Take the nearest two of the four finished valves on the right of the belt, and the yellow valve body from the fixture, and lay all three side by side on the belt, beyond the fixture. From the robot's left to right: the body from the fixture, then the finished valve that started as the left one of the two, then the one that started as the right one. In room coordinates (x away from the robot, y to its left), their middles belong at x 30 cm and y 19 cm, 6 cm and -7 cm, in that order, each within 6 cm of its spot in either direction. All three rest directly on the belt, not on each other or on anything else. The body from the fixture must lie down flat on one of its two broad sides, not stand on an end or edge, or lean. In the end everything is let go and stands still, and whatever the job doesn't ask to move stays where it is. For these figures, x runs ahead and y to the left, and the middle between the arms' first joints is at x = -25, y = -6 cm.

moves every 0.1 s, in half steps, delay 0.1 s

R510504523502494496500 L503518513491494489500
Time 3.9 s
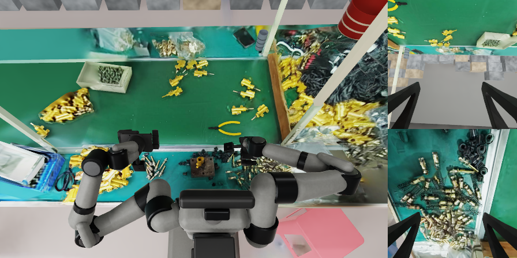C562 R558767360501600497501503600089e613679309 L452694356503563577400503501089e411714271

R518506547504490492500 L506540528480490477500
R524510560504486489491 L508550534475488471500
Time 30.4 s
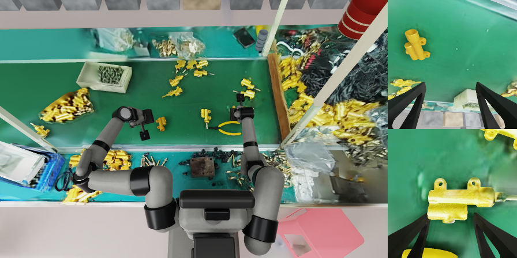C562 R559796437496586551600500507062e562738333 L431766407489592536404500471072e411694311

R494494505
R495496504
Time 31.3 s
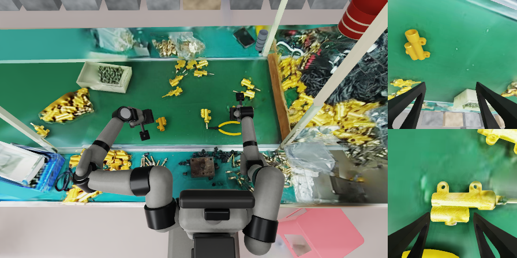C562 R558795438496585552600501507062e561738334 L431766407489592536404500471072e411694311

R500502497500500497460
R500478497500500497460
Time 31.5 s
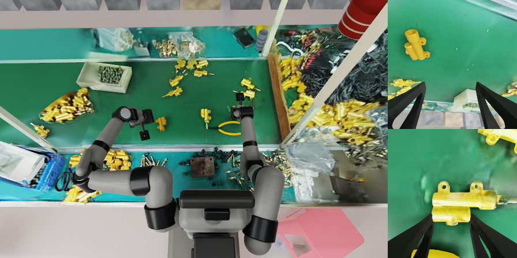C562 R558795438496585552600501507049e561738334 L431766407489592536404500471072e411694311

R499454498500500500460
R486436495502500499460
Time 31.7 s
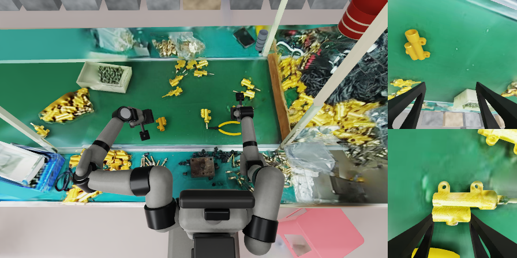C562 R558793437495586551600501507048e561738333 L431766407489592536404500471072e411694311

R475428497
R480456497
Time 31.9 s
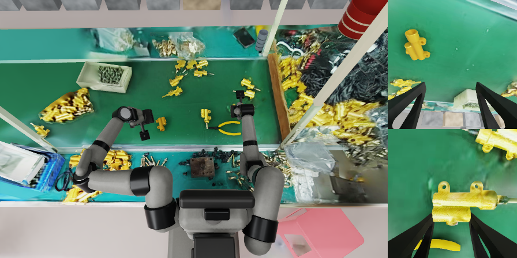C562 R557787437496585552600500507048e561738333 L431766407489592536404500471072e411694311

R483486498
R495500496
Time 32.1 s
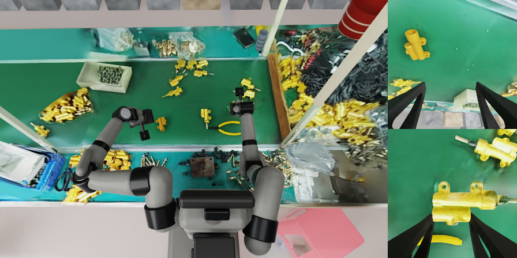C562 R556783438496585553600500507048e560738333 L431766407489592536404500471072e411694311

R496500495
R496500495
R496498498
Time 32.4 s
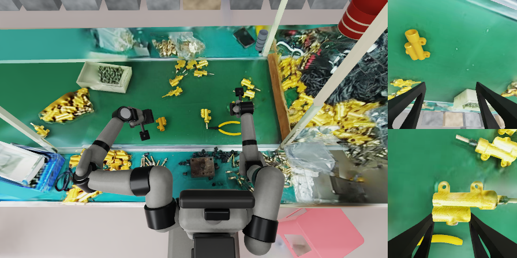C562 R555783437496585553600500507048e560738333 L431766407489592536404500471072e411694311

R497498500
hold
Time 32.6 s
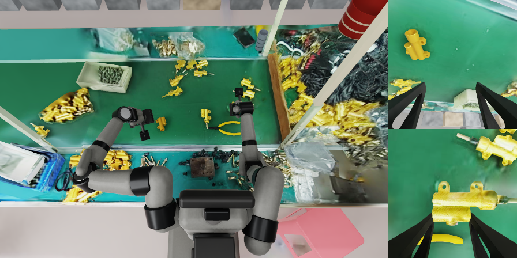C562 R555783437496585552600500507048e560738333 L431766407489592536404500471072e411694311

hold
hold
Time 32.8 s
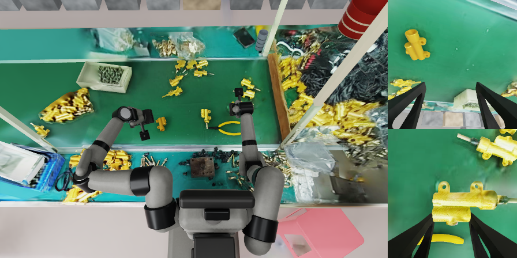C562 R555783437496585553600500507048e560738333 L431766407489592536404500471072e411694311

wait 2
R477494493500484500490
R453490485500470500490
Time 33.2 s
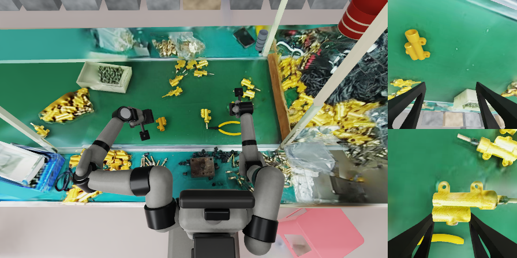C562 R554783437496585553600500509048e561738333 L431766407489592536404500471072e411694311

R444494480498462501490
R457496480498464501490
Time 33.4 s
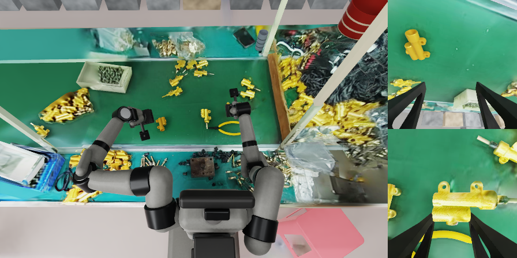C562 R547782435489585551598500521048e564739332 L431766407489592536404500471072e411694311

R459490483500462500490
R455486487502462499490
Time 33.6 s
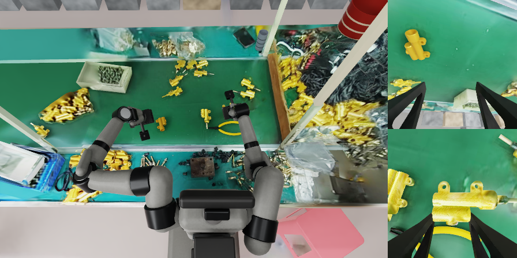C562 R542783432482586548594501534048e568738331 L431766407489592536404500471072e411694311

R454486490503462500490
R453488488503460500490
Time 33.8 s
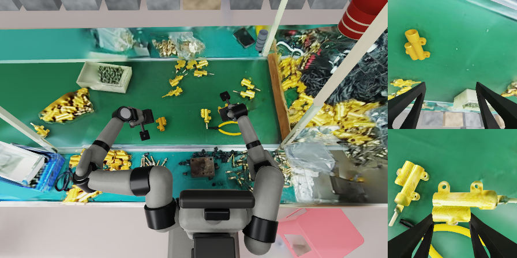C562 R537783430476586545589501546048e572736332 L431766407489592536404500471072e411694311

R456490489503460500490
R453490488501462502490
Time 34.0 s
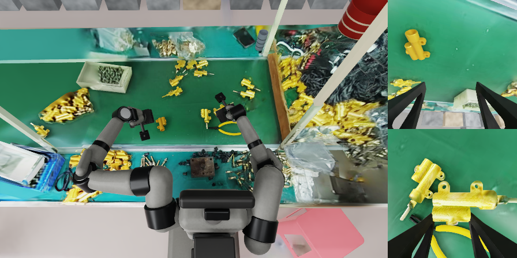C562 R531782428469586541581501558048e575733332 L431766407489592536404500471072e411694311

R454490490500462500490
R456494489502462499490
